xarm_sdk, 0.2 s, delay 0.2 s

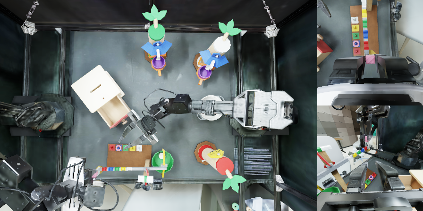R -103 103 191, -64 77 0, 77 64 -1, 24. L -197 193 247, -6 -33 -94, -100 9 3, 13. Camera 2 -3 852, 6 -3 -100, 0 -100 3
right.set_servo_cartesian([-103.1, 103.5, 191.2, -110.3, -89.5, 60.0])
right.set_gripper_position(285)
left.set_servo_cartesian([-197.4, 193.0, 246.6, 178.0, -19.8, -94.5])
left.set_gripper_position(160)

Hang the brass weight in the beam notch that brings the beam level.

right.set_servo_cartesian([-103.0, 103.5, 191.3, -106.4, -89.5, 56.0])
right.set_gripper_position(295)
left.set_servo_cartesian([-195.8, 154.0, 242.5, 178.1, -20.3, -93.8])
left.set_gripper_position(0)
